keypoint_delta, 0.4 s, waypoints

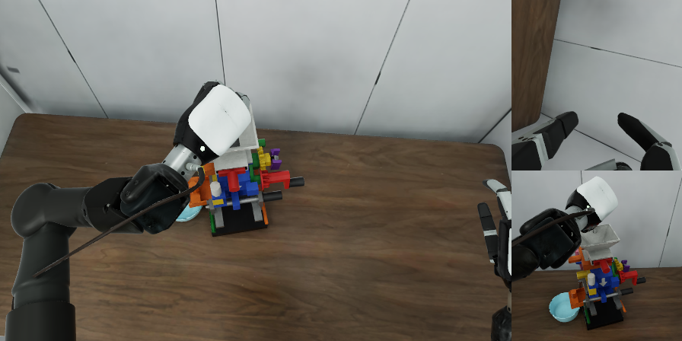R 375 630 260, -4 43 90, -21 -89 41, 39, tips -6 127 182, -7 184 178, -16 123 108, -30 128 112, -51 130 118. L -71 619 424, -25 72 65, 87 -14 48, 63, tips 52 120 170, 48 202 164, 39 129 100, 54 131 101, 76 130 103. Camera 1005, 0 90 44, 100 0 0

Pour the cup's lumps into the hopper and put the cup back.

R500500500501504498499495502t500500500i500500500m500500500 L515528480440468503519452549t500500500i500500500
